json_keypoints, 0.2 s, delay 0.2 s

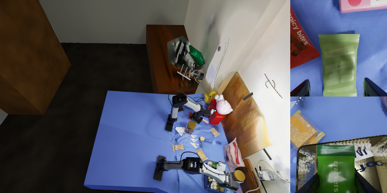R 425 -121 96, -2 68 -73, 100 -5 -7, 37. L 244 311 53, 6 14 -99, 90 -44 -1, 61. Camera -34 -550 1382, -19 59 -78, 95 30 0
{"right": {"points": [427.4, -202.6, 184.1, 396.8, -119.7, 98.0, 453.9, -122.6, 94.1]}, "left": {"points": [237.2, 294.2, 171.2, 280.5, 293.4, 52.2, 207.6, 329.0, 53.0]}}

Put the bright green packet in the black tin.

{"right": {"points": [445.2, -208.4, 137.7, 413.1, -125.2, 52.6, 468.9, -123.5, 51.5]}, "left": {"points": [237.1, 294.7, 171.3, 280.2, 293.7, 52.2, 207.7, 329.2, 53.1]}}
